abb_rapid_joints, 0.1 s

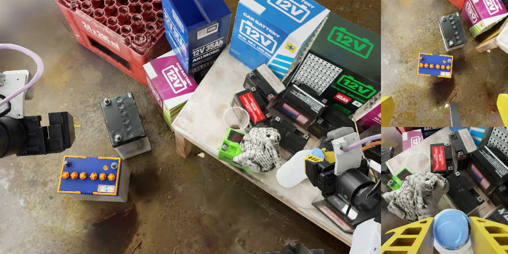R joints -46 56 39 -45 -43 -51, 230 -285 237, 73 24 -65, 29 -96 -2, 30. L joints 14 76 91 -80 6 12, 275 263 368, 43 0 -90, 2 -100 1, 94. Camera 69 0 892, 35 -2 -94, -6 -100 0
T_ROB_R: MoveAbsJ [-46.0,55.9,38.6,-45.3,-43.5,-51.5], vmax, fine, tool0;
T_ROB_R: g_MoveTo 30.3;
T_ROB_L: MoveAbsJ [14.2,76.4,91.4,-80.0,6.2,11.9], vmax, fine, tool0;
T_ROB_L: g_MoveTo 94.4;

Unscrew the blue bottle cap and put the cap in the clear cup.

T_ROB_R: MoveAbsJ [-46.6,55.4,45.0,-50.1,-44.4,-51.8], vmax, fine, tool0;
T_ROB_R: g_MoveTo 19.4;
T_ROB_L: MoveAbsJ [18.7,73.1,78.5,-65.1,15.7,19.2], vmax, fine, tool0;
